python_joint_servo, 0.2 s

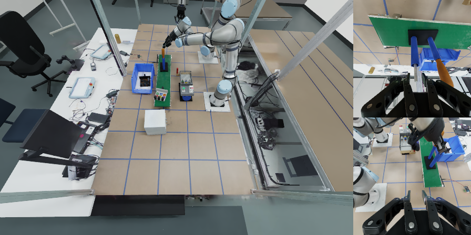R joints 57 -105 101 -73 -68 -123, 395 -347 363, 1 43 -90, 100 -3 0, 37. L joints -131 -112 -92 -30 121 144, 560 -105 294, 71 6 -70, -8 100 0, 38. Camera 461 1142 1032, -4 -49 -87, -100 0 5
right.servo_j([0.999, -1.833, 1.768, -1.267, -1.189, -2.153])
right.gripper.move(0.037)
left.servo_j([-2.282, -1.963, -1.603, -0.519, 2.108, 2.516])
left.gripper.move(0.038)

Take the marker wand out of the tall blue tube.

right.gripper.move(0.036)
left.servo_j([-2.278, -1.973, -1.602, -0.513, 2.106, 2.519])
